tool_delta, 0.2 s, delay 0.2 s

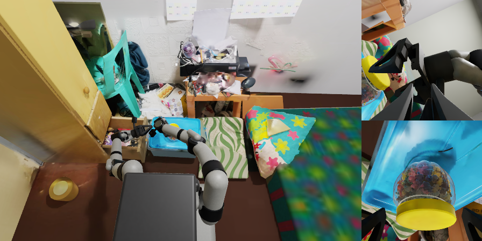R -92 1192 684, 29 95 13, -51 4 86, 89. L -206 1132 677, 92 -27 27, -13 -89 -43, 21. Camera 1327, 0 84 54, 100 0 0

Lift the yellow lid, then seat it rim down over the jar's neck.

R488503521500503500501 L500500500500500500501
